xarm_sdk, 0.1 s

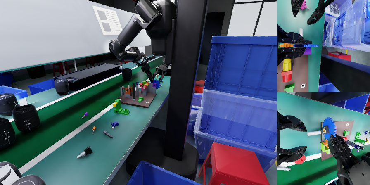R 87 -258 113, 36 56 -75, 92 -9 38, 50. L 83 -147 140, -53 -7 -84, -10 99 -2, 8. Camera -341 1039 533, 40 -83 -38, -90 -43 0
right.set_servo_cartesian([87.3, -258.5, 112.9, 153.3, -33.1, 100.1])
right.set_gripper_position(405)
left.set_servo_cartesian([83.4, -146.6, 139.6, -178.8, -32.4, -174.6])
left.set_gripper_position(67)

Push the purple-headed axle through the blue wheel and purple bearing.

right.set_servo_cartesian([124.3, -311.0, 96.0, 159.0, -35.6, 88.8])
right.set_gripper_position(408)
left.set_servo_cartesian([83.4, -146.6, 139.4, -178.8, -32.3, -174.6])
left.set_gripper_position(0)
